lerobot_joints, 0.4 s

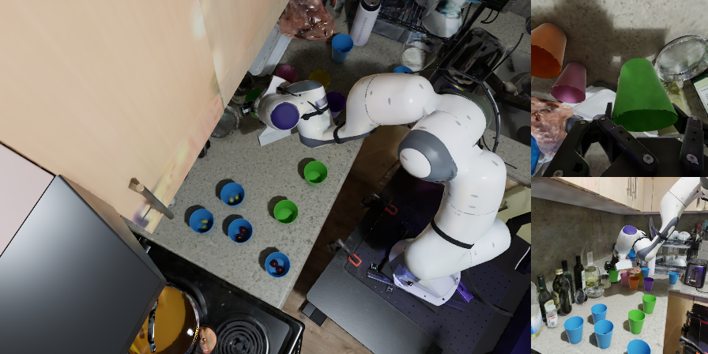R joints -33 28 25 -115 -81 159 88, 690 -90 166, 50 -28 -82, 49 87 0, 78. Camera 285 389 1424, 17 -22 -96, -79 -61 0
{"j1.pos": -32.6, "j2.pos": 27.8, "j3.pos": 25.2, "j4.pos": -114.9, "j5.pos": -80.8, "j6.pos": 159.2, "j7.pos": 88.4, "grip.pos": 89}

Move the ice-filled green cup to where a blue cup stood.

{"j1.pos": -31.1, "j2.pos": 18.4, "j3.pos": 26.6, "j4.pos": -126.4, "j5.pos": -84.2, "j6.pos": 159.3, "j7.pos": 97.8, "grip.pos": 44}
